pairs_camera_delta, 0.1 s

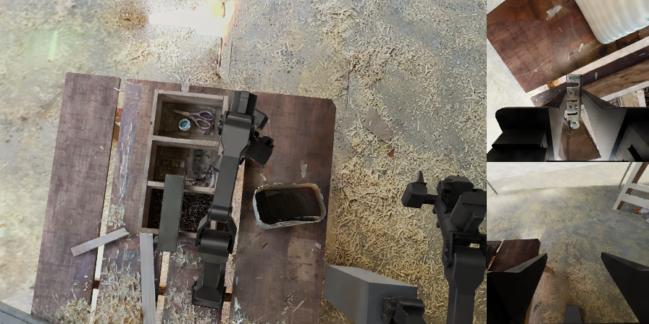R 463 37 1194, 8 -67 74, 99 12 0, 86. L -4 -41 1350, 6 12 99, -51 86 -8, 23. Camera 1480, 1 -13 -99

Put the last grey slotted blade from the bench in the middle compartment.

R: position x=+0 y=+0 z=+0 | L: position x=-5 y=+0 z=+1 rotation rx=+0.1 ry=+0.0 rz=-4.4 grip=-3
